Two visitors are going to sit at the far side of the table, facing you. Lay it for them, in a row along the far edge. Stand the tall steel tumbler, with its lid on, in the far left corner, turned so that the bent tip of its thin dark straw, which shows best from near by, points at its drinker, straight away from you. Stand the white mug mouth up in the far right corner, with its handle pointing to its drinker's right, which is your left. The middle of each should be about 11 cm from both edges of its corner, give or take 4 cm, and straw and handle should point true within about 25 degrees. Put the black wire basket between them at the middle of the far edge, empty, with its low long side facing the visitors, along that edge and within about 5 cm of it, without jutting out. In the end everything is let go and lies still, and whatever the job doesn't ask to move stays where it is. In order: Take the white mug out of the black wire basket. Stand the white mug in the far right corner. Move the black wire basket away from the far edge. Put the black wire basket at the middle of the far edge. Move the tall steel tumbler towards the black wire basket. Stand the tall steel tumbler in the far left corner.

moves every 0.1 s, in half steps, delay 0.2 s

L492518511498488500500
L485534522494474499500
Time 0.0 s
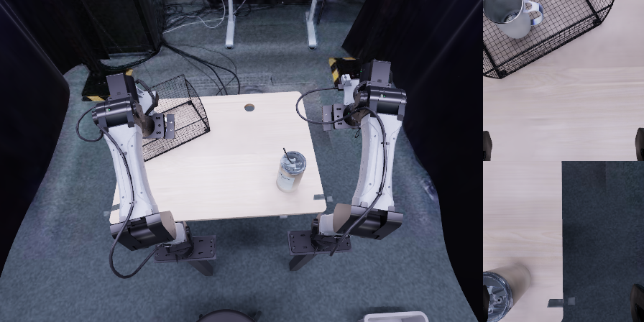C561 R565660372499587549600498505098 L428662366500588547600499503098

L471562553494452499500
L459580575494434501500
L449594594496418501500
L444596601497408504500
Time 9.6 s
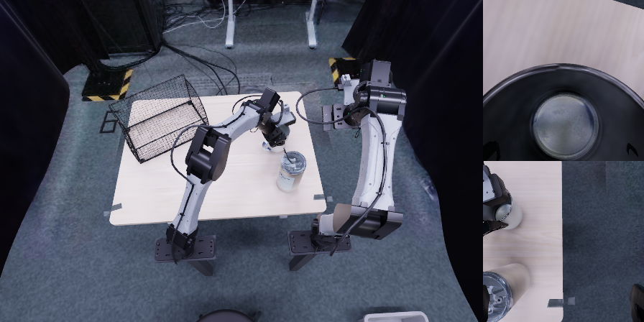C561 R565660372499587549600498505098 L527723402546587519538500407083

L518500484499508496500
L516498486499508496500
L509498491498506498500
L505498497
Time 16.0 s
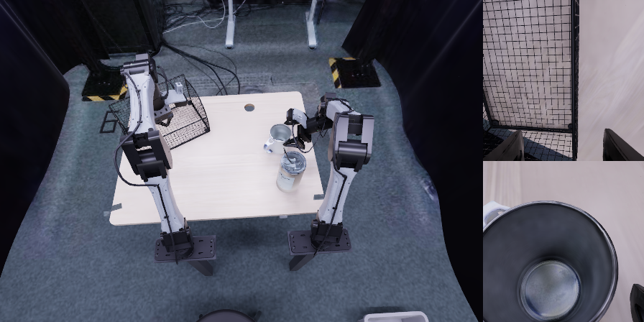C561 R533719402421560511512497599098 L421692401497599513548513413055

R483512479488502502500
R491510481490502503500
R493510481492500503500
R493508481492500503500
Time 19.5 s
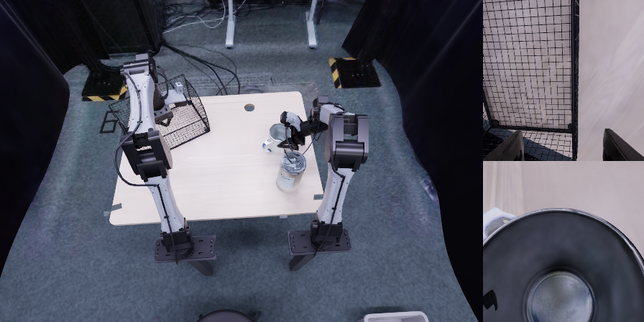C561 R528722400420559510513501599083 L421692401497599513548513413055

R504410557506518503500
R512430592498536502500
R518456618488550502500
R526478651486564500500
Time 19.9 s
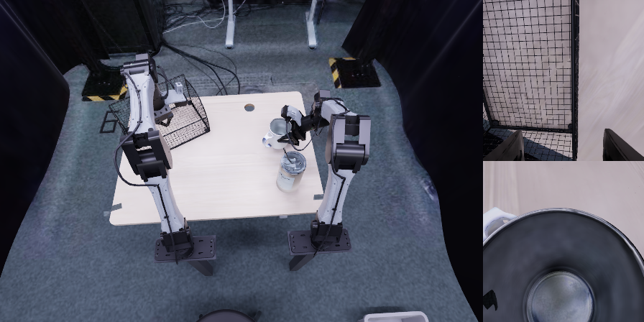C561 R528717402420559512515501599083 L421692401497599513548513413055

R531496670484572502500
R534514668484572502500
R534514662485572504500
R529526629488560502500
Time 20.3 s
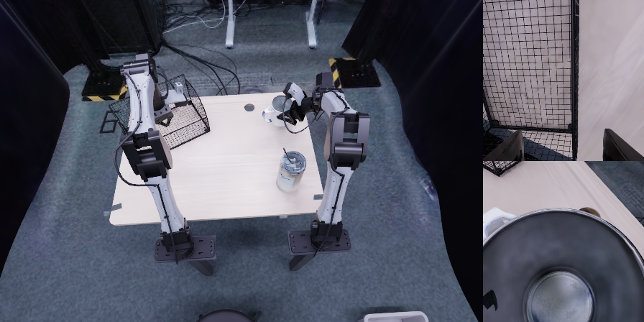C561 R531709428428558537544497590083 L421692401497599513548513413055

R524538602490548503500
R519548565492532501500
R514548544496520499500
R512542530498512498500
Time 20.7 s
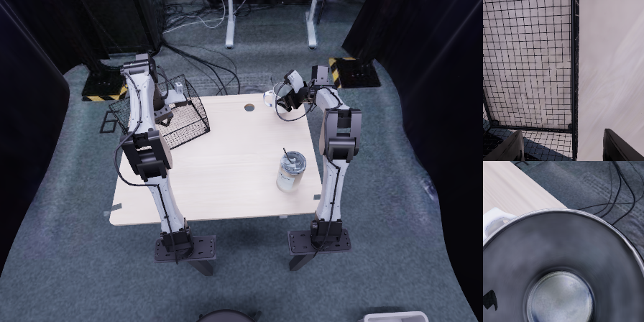C561 R534713446439559553565500576083 L421692401497599513548513413055

R509540521500508498500
R508542515498506498500
R509544509494506497500
R507542505492506497500
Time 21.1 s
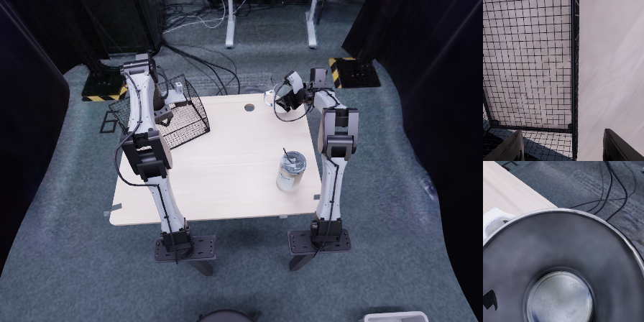C561 R535717449441558556569500572083 L421692401497599513548513413055

R507538507494506497500
R507532507496506497500
R505532505496504497500
R505532505494504497500
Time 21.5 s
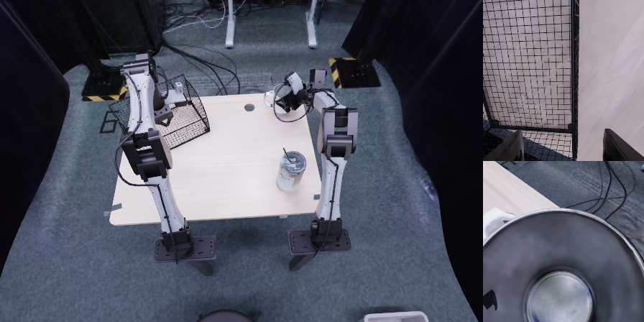C561 R535718449442559556570500572083 L421692401497599513548513413055

R505528507496504497500
R505524507
R503510506
R501498504
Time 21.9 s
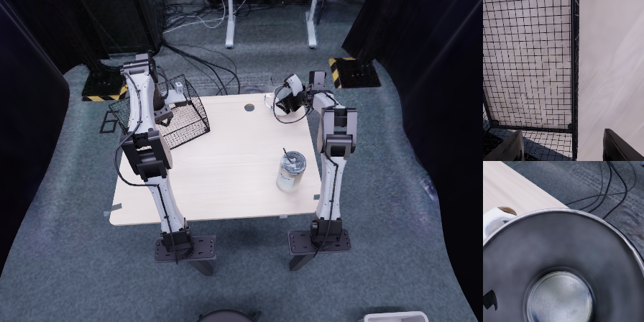C561 R536722449443560556570501571083 L421692401497599513548513413055

R501498504
hold
hold
hold
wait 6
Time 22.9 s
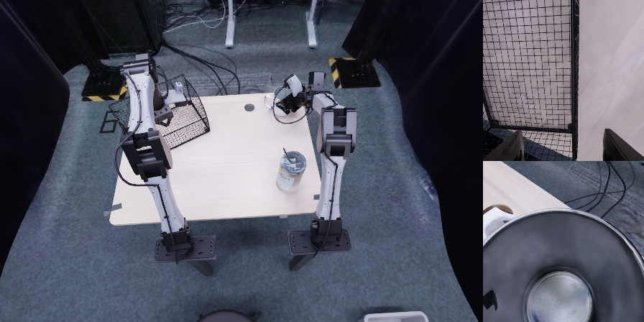C561 R536722450443560556571501570083 L421692401497599513548513413055

hold
R500498500500500500515 L502522498496498499500
R500498500500500500515 L504544499490498499500
R500498498500500500510 L507578495484498498500
L508602497480498497500
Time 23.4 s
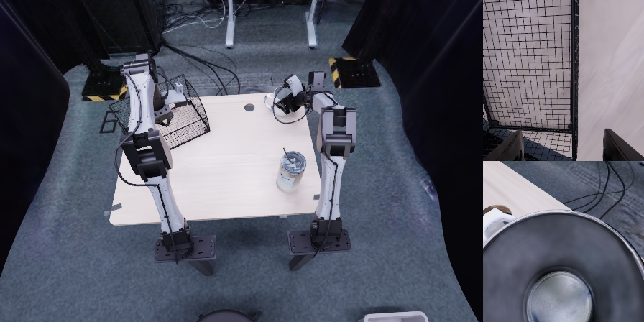C561 R536722450444560556571501570092 L421693401497599512548512413055

R505486493 L509612495478498495500
R512474487 L507610495480498497500
R519458480502498500500 L506590497486498498500
R526440475 L506576497488498498500
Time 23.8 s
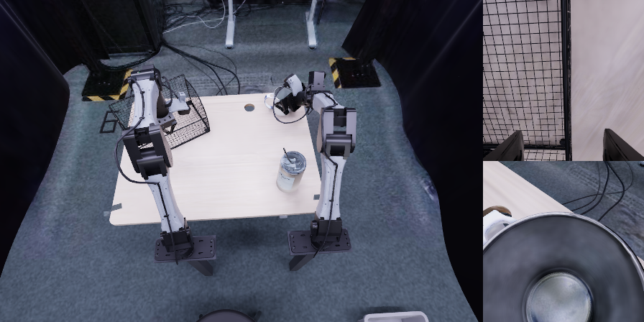C561 R536722450444560556571501570097 L421707401499600504549504413055

R535404464508498499500 L506560497492498499500
R548376456512498500500 L506554499492498499500
R556362431510506499500 L507538495494498499500
R553364408504516499500 L507526495
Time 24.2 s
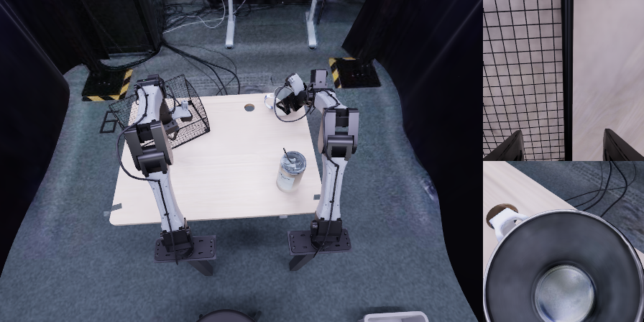C561 R538717447444562555571502570097 L421717401499600500549500413055

R540372384498528498500 L507518495
R535380380495542495500 L505514495
R535388378493552495500 L505514495
R534396382492556497500 L507514495
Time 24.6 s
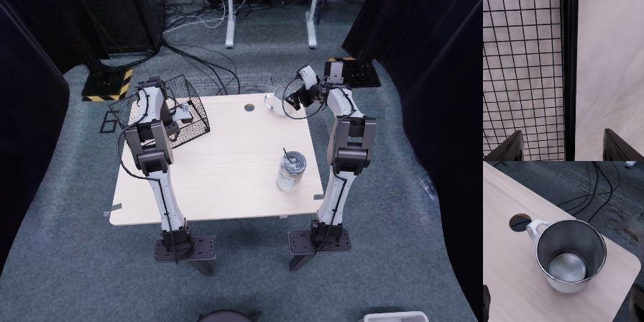C561 R544696434450561561577499564097 L421720401500600499549499413055

R532404383490558497500 L505510495
R526408382490558499500 L504506499
R528416387490558499500 L504502501
R529422391490558501500 L504502501
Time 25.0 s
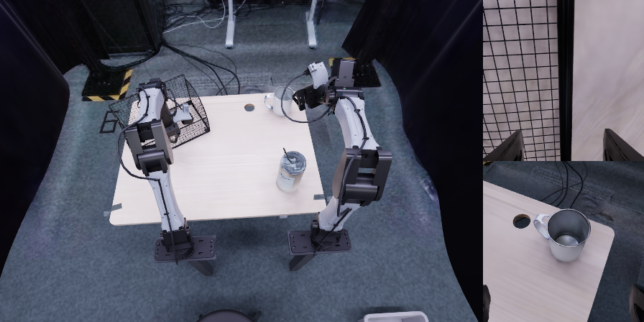C561 R548678418466563570589498545097 L421721401500600498550498413055

R529436405490552501500
R527434421494546499500
R523448435496536497500
R518462444494528497500
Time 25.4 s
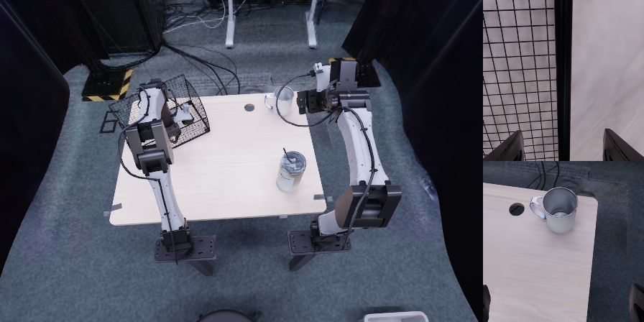C561 R550665398485570570598501520097 L421721401500600497550498414055

R515478462496518497500
R513484480502512498500
R510486485504508499500
R506488485
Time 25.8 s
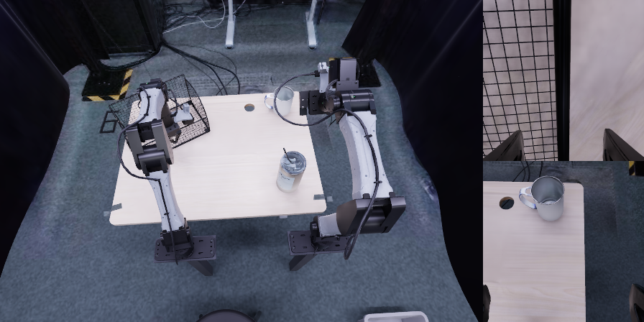C561 R551661391494573568600500508097 L421721401500600497550498414055

R504488484
R504488484
R504492488
R503500492
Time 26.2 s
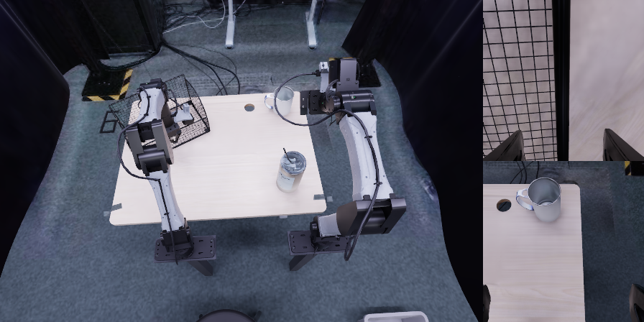C561 R551660391496573568600500506097 L421721401500600497550498414055

R501506496
R500508498
R500506498
R500506500
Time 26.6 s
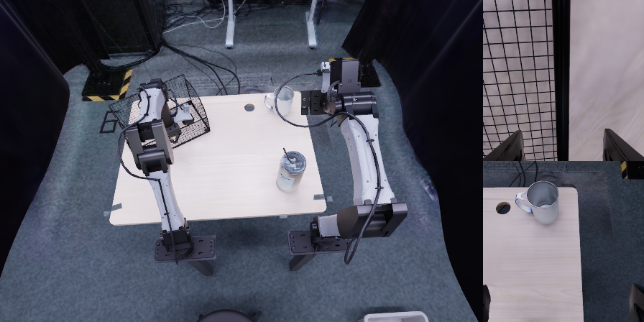C561 R552658390497572570600500505097 L421721401500600497550498414055

R500506500
R500506500
R500506500
R500506500
R500504500
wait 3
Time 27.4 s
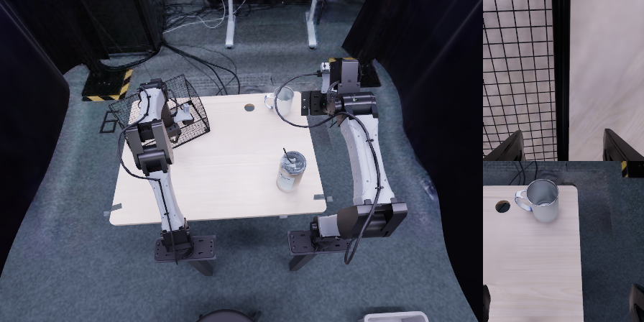C561 R552659390497572569600499505097 L421721401500600497550498414055

L498500500500500500460
L498500500500500500460
L498500500500500500467
L498500500500500500485
hold
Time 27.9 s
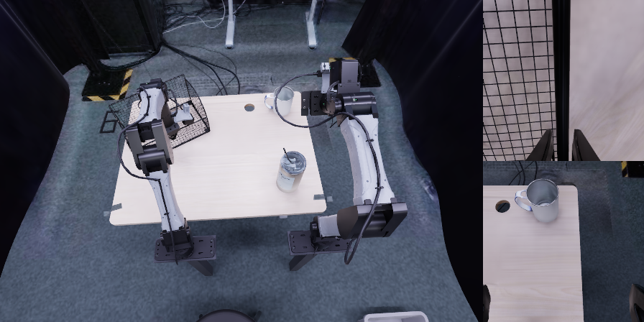C561 R552659390497572569600499505097 L421721401500600497550498414015

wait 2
L494466511508500503497
L491434523515500506497
L503410523517488506497
L515394520521478507498
L542406518521458507498
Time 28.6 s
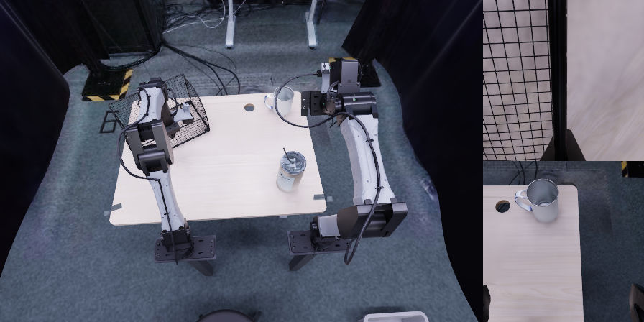C561 R552659390497572569600499505097 L422720400500600496550497414003

L559416512521442507498
L569422509521428507498
L571424510523420507498
L567424509523416507498
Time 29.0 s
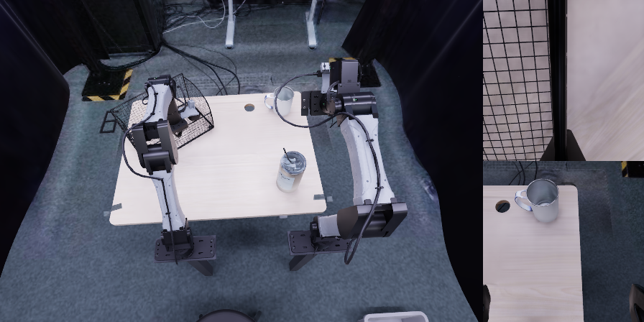C561 R552659390497572569600499505097 L431718400500600494564495423003

L563424511523412507498
L557426514523410507498
L554428516523408507498
L552428521524406505498
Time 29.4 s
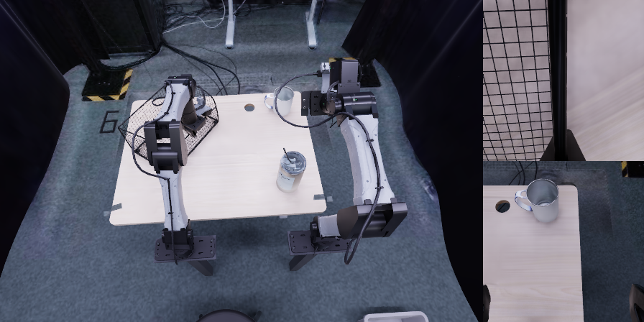C561 R552659390497572569600499505097 L443718400500600493584497446003

L549428529525406505498
L542434530524406505498
L537446527519406507498
L529458522513406506498
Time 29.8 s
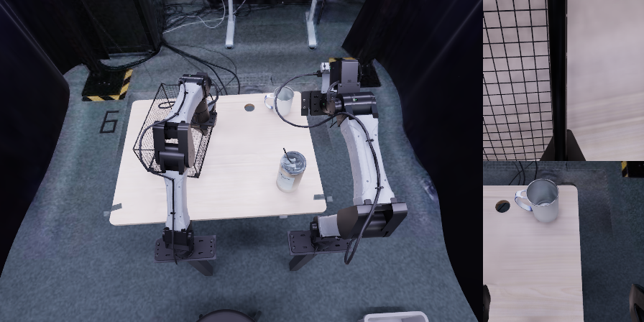C561 R552659390497572569600499505097 L456715401500600496599499490003

L524462519511408506498
L513474512509420505498
L505484507509432505498
L495492505509454507498
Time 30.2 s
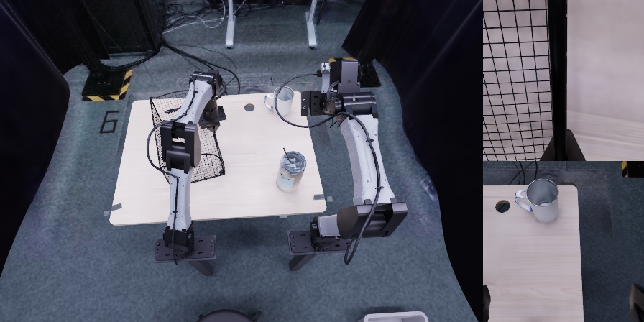C561 R552659390497572569600499505097 L463715402500600496596501527003

L492504503507470507498
L490508501505484507498
L492508501505490507498
L495504503504494503498
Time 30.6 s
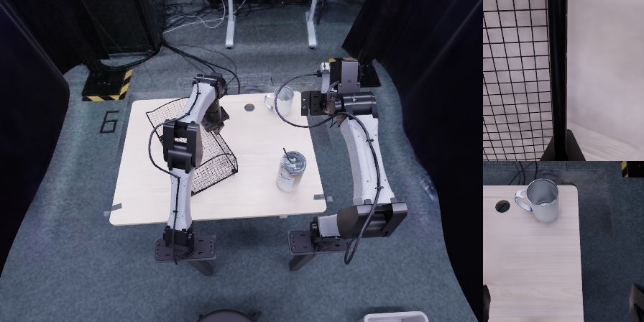C561 R552659390497572569600499505097 L465719402501600496586501552003

L499502504
hold
L495496495
L495496493
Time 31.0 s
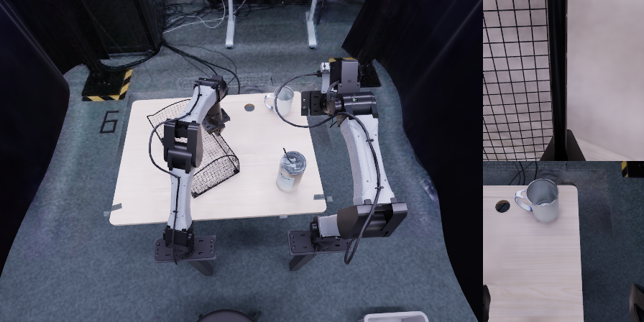C561 R552659390497572569600499505097 L466722403501600498584500554003

L495496493
L495496493
L495496493
L495496493
L495496495
L495496495498498502540
L495496495498498502540
L498492502502500500536
L500492502502500500512
L500490502502500498506
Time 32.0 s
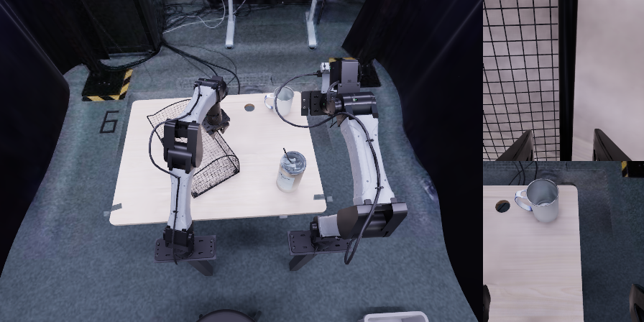C561 R552659390497572569600499505097 L465722403500600498584501554041

L502490502
L501474504504502499500
L501458506508502497500
L504434513515502496500
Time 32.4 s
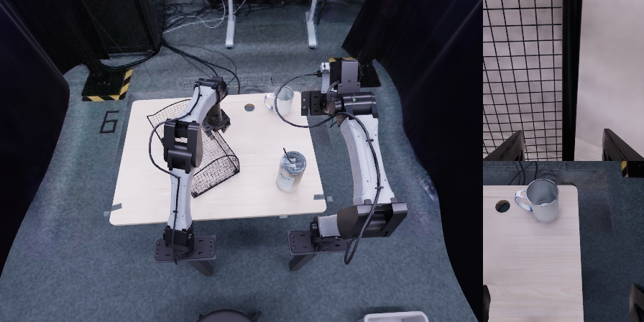C561 R552659390497572569600499505097 L465722402500600497584502555054

L505408521523502495500
L507370525531502492500
L506346527536502491500
L496350514531502492500
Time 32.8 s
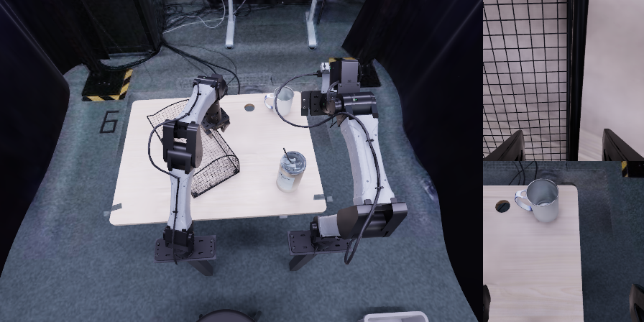C561 R552659390497572569600499505097 L465717402500600498584501555054

L484368500525502493500
L450408469513504496500
L422436447505506497500
L389458428498506498500
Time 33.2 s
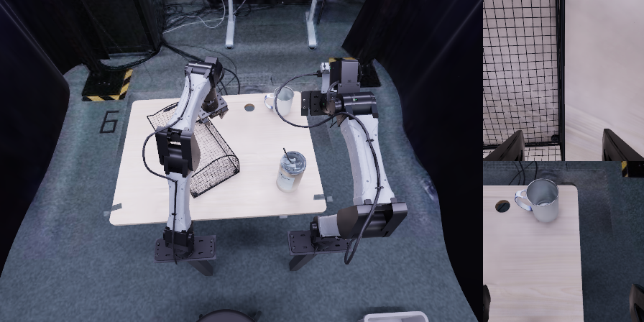C561 R552659390497572569600499505097 L465697402502600509584493554054

L378472421494508497500
L377486423493510495500
L381492425493512495500
L398498434493514495500
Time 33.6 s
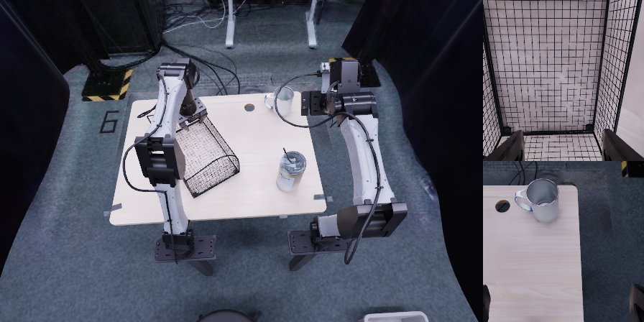C561 R552659390497572569600499505097 L446691390501600506582495557054

L415502440493514495500
L438502453495512493500
L453502463497510494500
L474496480501508494500
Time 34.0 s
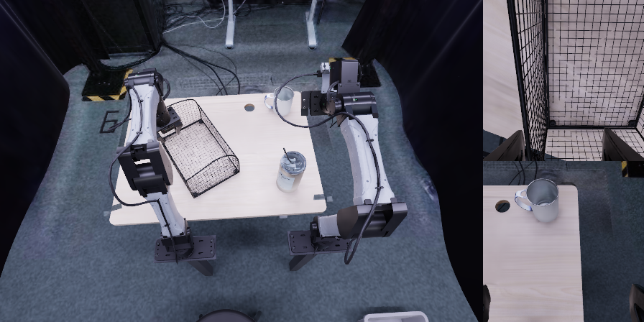C561 R552659390497572569600499505097 L427692379502600499582499557054

L493492491505508497500
L503490496505506497500
L503490496505506497500
L502490498505504497500
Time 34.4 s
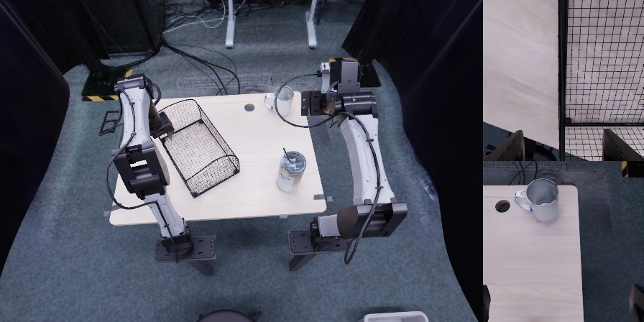C561 R552659390497572569600499505097 L422693376503600496583500556054

L502490498505504497500
L502490498505502497500
L500494500
hold
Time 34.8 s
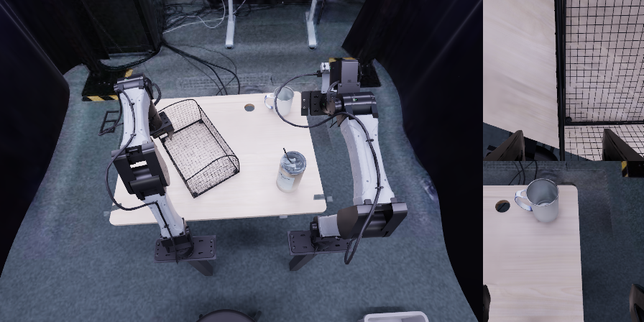C561 R552659390497572569600499505097 L423693376504600497584499554054

hold
hold
hold
L498524500494502499500
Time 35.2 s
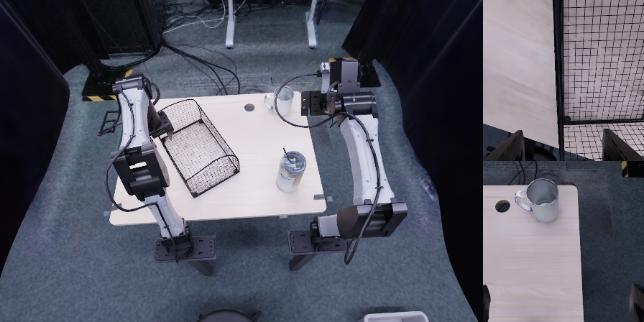C561 R552659390497572569600499505097 L423692375505600498584497554054

L494548499488502498500
L494568499484502496500
L493578507484502496500
L495580509484500496500
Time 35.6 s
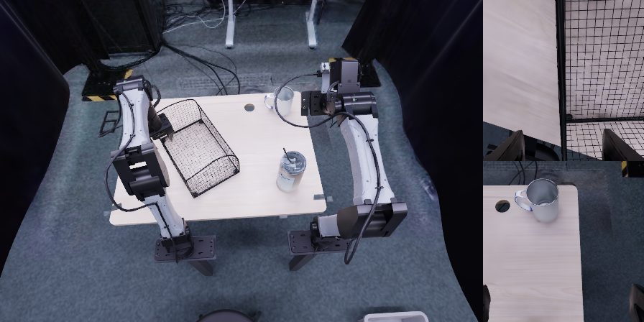C561 R552659390497572569600499505097 L423695374505600496584498553054

L497574510484500498500
L499552508490500499500
L499534506492500499500
L499524504
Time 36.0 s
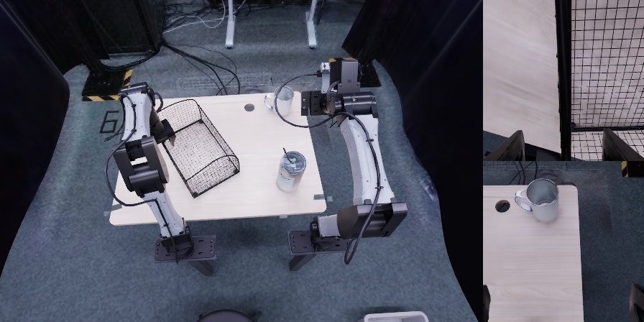C561 R552659390497572569600499505097 L422703375507599491585499553054

L497522506
L499522506
L499522506
L499518504
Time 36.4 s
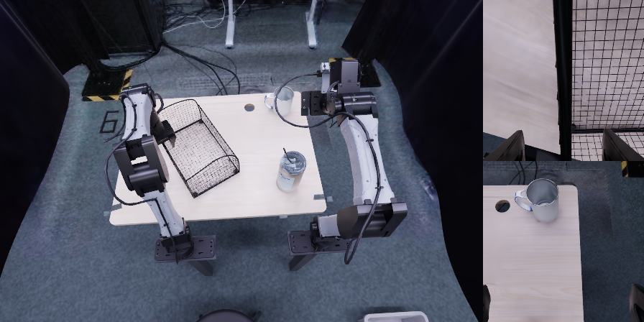C561 R552659390497572569600499505097 L422704375507599490585499553054

L497510504
L500504502
hold
hold
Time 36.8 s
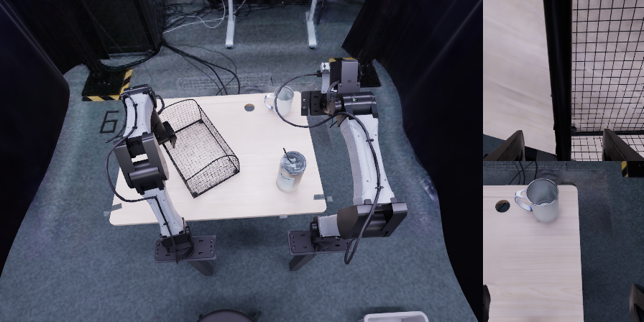C561 R552659390497572569600499505097 L422707376508599487585500553054

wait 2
L500500500500500500460
L500500500500500500460
L500500500500500500467
L500500500500500500485
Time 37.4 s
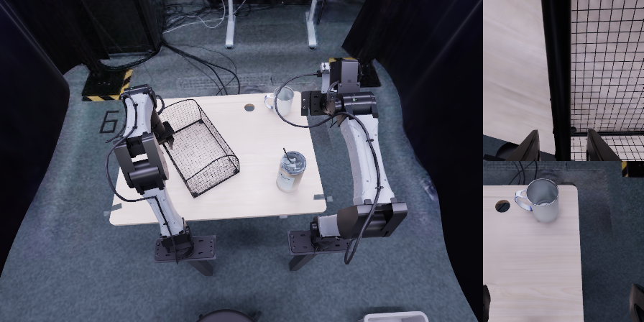C561 R552659390497572569600499505097 L422707376508599487585500553033

hold
hold
hold
L501476506506500499498
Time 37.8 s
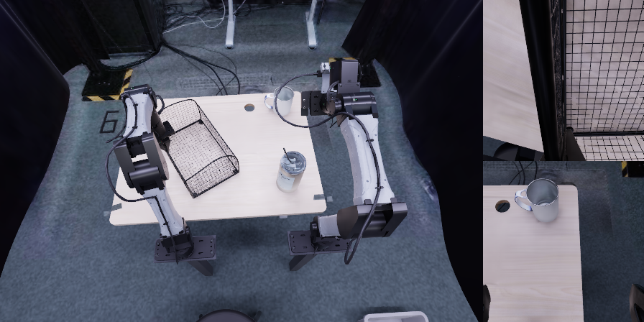C561 R552659390497572569600499505097 L422707376508599488584499554003

L506450515512500498498
L517426525518492498498
L526404532523482497498
L552412549523460493498
L574430561522444489498
L595450572520430485498
